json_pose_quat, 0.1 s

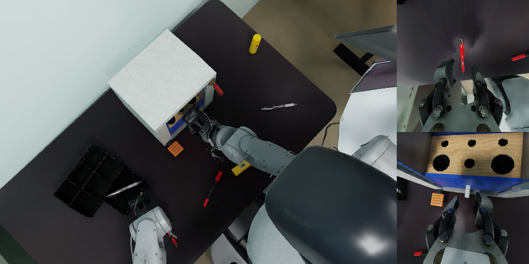R 459 -54 93, 73 13 -67, 10 -99 -8, 35. L 282 273 69, -6 1 -100, -21 -98 0, 35. Camera 253 126 1334, 14 -13 -98, -70 -71 0
{"right": {"position": [0.459, -0.054, 0.093], "rotation": [0.056, -0.914, -0.030, -0.400], "gripper": 0.035}, "left": {"position": [0.282, 0.273, 0.069], "rotation": [0.002, -0.994, 0.107, 0.028], "gripper": 0.035}}

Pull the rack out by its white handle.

{"right": {"position": [0.464, -0.053, 0.093], "rotation": [0.056, -0.913, -0.031, -0.402]}, "left": {"position": [0.281, 0.278, 0.068], "rotation": [0.004, -0.994, 0.104, 0.038], "gripper": 0.036}}
